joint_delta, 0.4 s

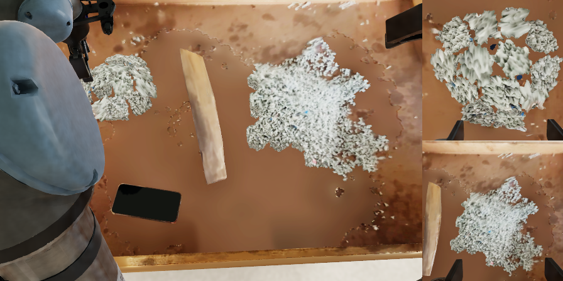R joints -71 -54 -112 -77 81 15, 380 -307 433, 49 0 -87, 1 -100 1, 88. L joints -78 -112 -97 -61 90 92, 620 244 114, 0 0 -100, -99 -17 0, 88. Camera 67 6 767, 46 -6 -89, -7 -100 3

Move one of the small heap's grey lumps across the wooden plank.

L506502495503500503483
